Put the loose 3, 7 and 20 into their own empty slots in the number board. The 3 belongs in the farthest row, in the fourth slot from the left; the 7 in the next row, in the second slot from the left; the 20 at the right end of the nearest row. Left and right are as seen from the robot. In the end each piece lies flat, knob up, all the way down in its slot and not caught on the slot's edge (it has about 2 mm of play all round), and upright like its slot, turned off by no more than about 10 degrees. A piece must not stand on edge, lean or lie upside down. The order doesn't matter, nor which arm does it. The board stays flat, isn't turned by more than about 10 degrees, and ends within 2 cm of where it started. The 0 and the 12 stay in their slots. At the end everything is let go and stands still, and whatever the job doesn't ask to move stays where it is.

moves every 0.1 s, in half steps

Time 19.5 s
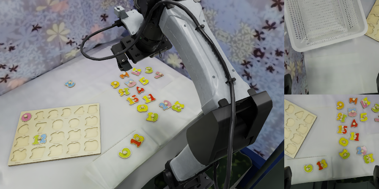C548 R496601375473588538580499560098 L386599289470588538579500561098

R506512506497498498460
R511522512493496496460
R522546521488492493460
R526564526485486490470
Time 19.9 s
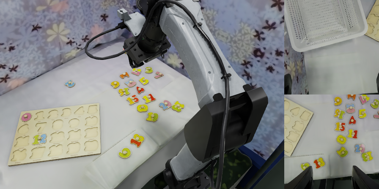C548 R499605377475591535580499560040 L386599289470588538579500561098

R527572529484482488482
R526574530486478489500
R522566526488480490500
R522566526488480493500
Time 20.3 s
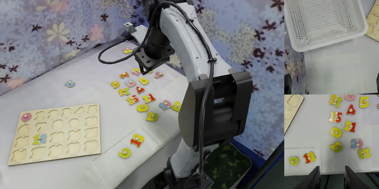C548 R504617382480595525576499565030 L386599289470588538579500561098

R523570527488480493500
R521562523488482493500
R520564520489482491500
R523566524489482491500
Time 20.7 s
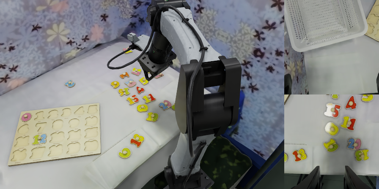C548 R508627386483597517571500570030 L386599289470588538579500561098

R520554517491486492500
R523562519489486491500
R528566523491486487500
R533576526488486485500
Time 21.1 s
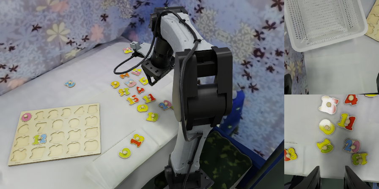C548 R511637390486598510567502574030 L386599289470588538579500561098

R534578521486486484500
R532572520490486486500
R531566518491488487500
R528562515491488487500
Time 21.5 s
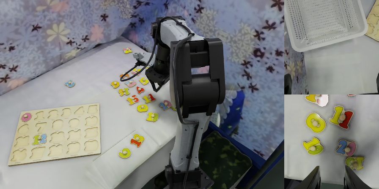C548 R515649394492600504563502578030 L386599289470588538579500561098

R526560514491490487500
R526556512490490489500
R525552509492492490500
R518536505495494492500
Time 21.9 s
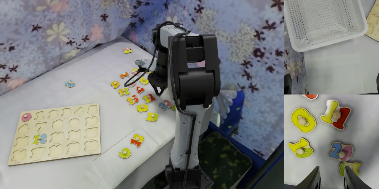C548 R518657396496600500560502580030 L386599289471588538579500561098

R515532502495494492500
R514530504496494495500
R514530504496496495500
R513530501496496495500
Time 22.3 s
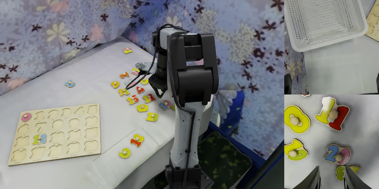C548 R519660397498600499558502581030 L386599289471588538579500561098

R512526500496496495500
R513526499496496495500
R511526498495498497500
R511526498
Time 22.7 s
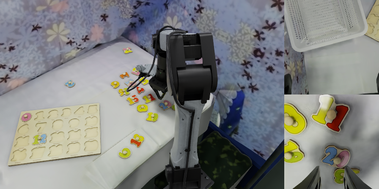C548 R519663398499600499557502582030 L386599289471588538579500561098

R510524499
R508520498
R507516497
R508514495
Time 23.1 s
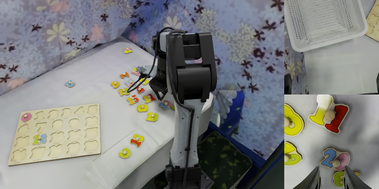C548 R519664398499600498557502582030 L386599289471588538579500561098

R508512495
R508510495
R507510497
R507510497
R507508497
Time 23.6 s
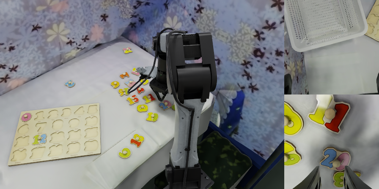C548 R520665398499600498557502582030 L386599289471588538579500561098

R506506499
hold
hold
hold
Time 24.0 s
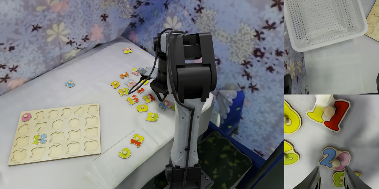C548 R521666398500600497557503582030 L386599289471588538579500561098

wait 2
R508506498
R517514496
R519520493
R515520495
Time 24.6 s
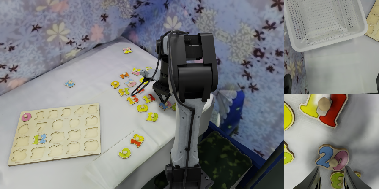C548 R523668397500600497558502582030 L386599289471588538579500561098

R508512495
R504512498
R500512500
R500512500
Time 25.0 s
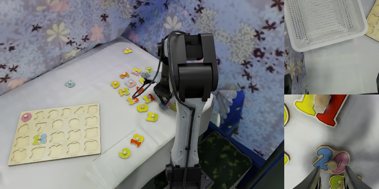C548 R524671397500600497557502582030 L386599289471588538579500561098

R501512498
R500512500
R500510500
R500508500
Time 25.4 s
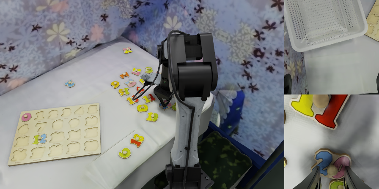C548 R524673397500600497557502582030 L386599289471588538579500561098

R498504499
hold
hold
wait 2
R500500500501498498471
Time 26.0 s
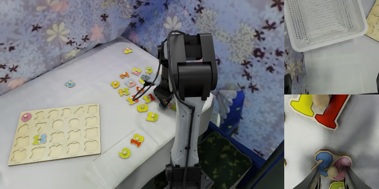C548 R524673397500600497557503582019 L386599289471588538579500561098

R500500500501498498471
R500500500500500500492
R500500500500500500492
R500500500500500500492
R499464509512500500492
R498428518523500501492
R484420506523502501492
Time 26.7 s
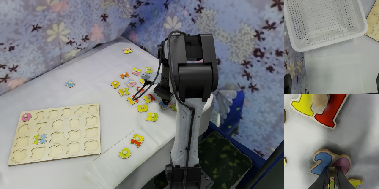C548 R524670398500600501557499582009 L386599289471588538579500561098

R468420494519506500492
R447444471509512501492
R429462455502518501492
R437468460502518501492
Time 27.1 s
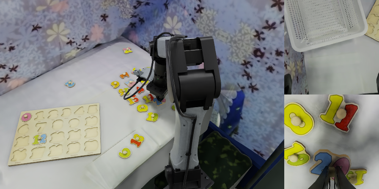C548 R516663394501600504558496581009 L386599289471588538579500561098

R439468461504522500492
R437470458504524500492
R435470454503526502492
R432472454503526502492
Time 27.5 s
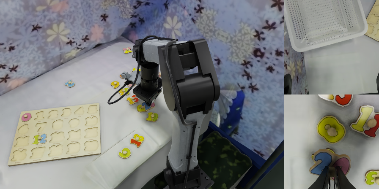C548 R506662387502600503564496577005 L386599289471588538579500561098

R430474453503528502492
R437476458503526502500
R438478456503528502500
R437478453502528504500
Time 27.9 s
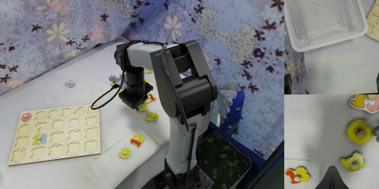C548 R495661379503600502570497572000 L386599289471588538579500561098

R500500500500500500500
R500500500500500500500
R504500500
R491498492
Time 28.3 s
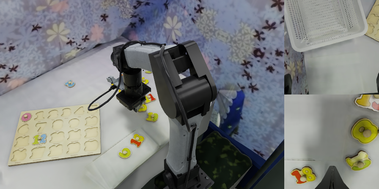C548 R494661379503600501571497570000 L386599289471588538579500561098

R493500493
R494500494
R494498494
R497496508500506500528
R502494523503514502528
R508486548507528504517
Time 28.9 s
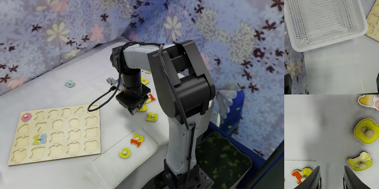C548 R494662379504600500572497569028 L386600289471588538579500561098

R514476568510540506500
R518468580515550507500
R517468577515552507500
R516470572516554505500
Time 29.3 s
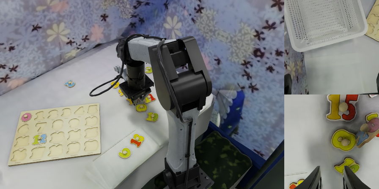C548 R497660389502600504585496552028 L386600289471588538579500561098

R515470569516554505500
R517474563515556502500
R517476558515554502500
R514480545513542501500
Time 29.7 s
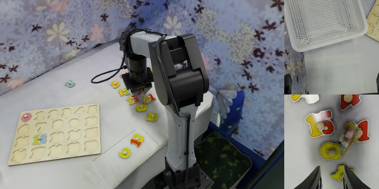C548 R498658396503600508595495531028 L386600289471588538579500561098

R515484540513540501500
R513484539513540501500
R513486544513540501500
R512488541514538500500
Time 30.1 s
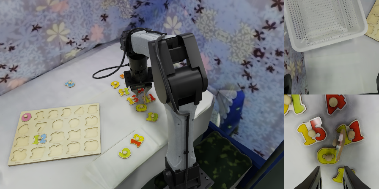C548 R500659398505599510599493515028 L386600289471588538579500561098

R510492540514538500500
R511490535514532500500
R510492530513528501500
R507492526512524500500
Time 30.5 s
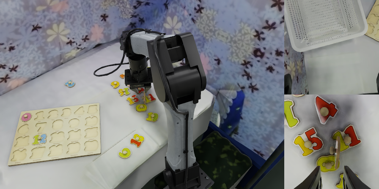C548 R500660401507599513600493502028 L386600289471588538579500561098

R509492520509518501500
R508494517507512500500
R506494516506510499500
R509494513506508499500
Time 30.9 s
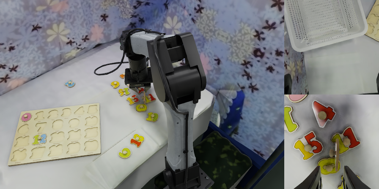C548 R500660401508599514600493498028 L386600289471588538579500561098

R509494513506506499500
R507492511504506500500
R506492509503506499500
R506492509
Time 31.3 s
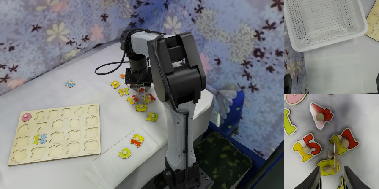C548 R501660402508599515600492496028 L386600289471588538579500561098

R504492509
R500494507
R500496504
R499498502
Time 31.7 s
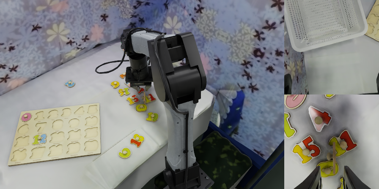C548 R501659403508598516600492495028 L386600289471588538579500561098

hold
hold
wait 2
R505510503
R512518507
